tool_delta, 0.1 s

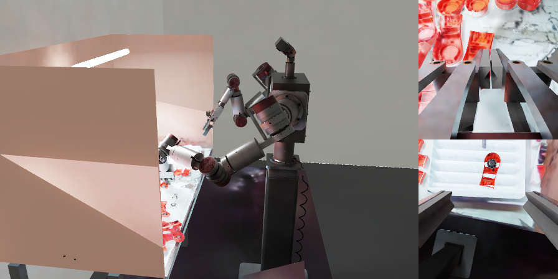R -34 712 2064, -50 86 -1, -4 -1 100, 82. L -207 840 1673, 0 71 70, 100 0 0, 1. Camera 863, 0 34 94, 100 0 0

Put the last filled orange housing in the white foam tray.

R500500500500500500501 L502500497500499500499
